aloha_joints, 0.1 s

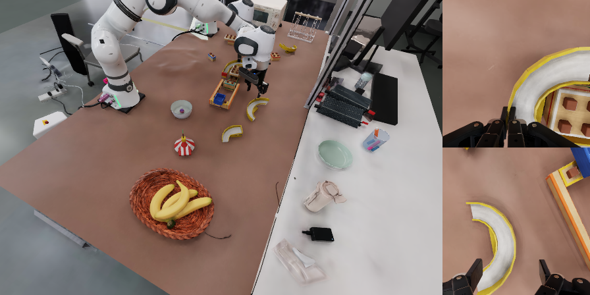R joints 45 46 -28 -80 25 122 123, 664 -207 111, 0 0 -100, -94 35 0, 75. L joints -82 31 39 -116 -28 137 -38, 440 127 78, 0 1 -100, 25 -97 -1, 4. Camera 851 -1151 851, -20 55 -81, 90 43 7
[-1.432, 0.545, 0.682, -2.029, -0.496, 2.391, -0.668, 0.04, 0.790, 0.802, -0.487, -1.400, 0.435, 2.124, 2.154, 0.84]

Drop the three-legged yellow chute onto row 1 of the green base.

[-1.437, 0.543, 0.682, -2.034, -0.500, 2.405, -0.677, 0.00, 0.790, 0.801, -0.487, -1.400, 0.435, 2.124, 2.154, 0.83]
